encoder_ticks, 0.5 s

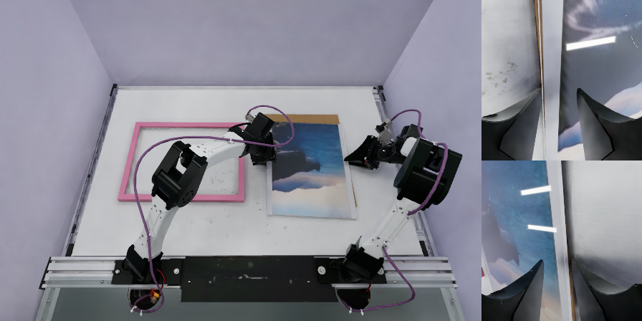R joints -29 119 72 -30 -50 -5, 385 -376 24, 51 59 -62, -8 -69 -72, 28. L joints -42 129 98 -25 4 -47, 380 -81 24, 37 -42 -83, -1 -90 44, 36. Camera -156 28 934, 51 0 -86, 0 -100 0
1718,3400,2871,1710,1474,1991,28,1570,3514,3158,1769,2096,1510,36

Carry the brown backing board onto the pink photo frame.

1707,3454,2894,1630,1322,1978,25,1595,3484,3020,2010,2229,1463,31
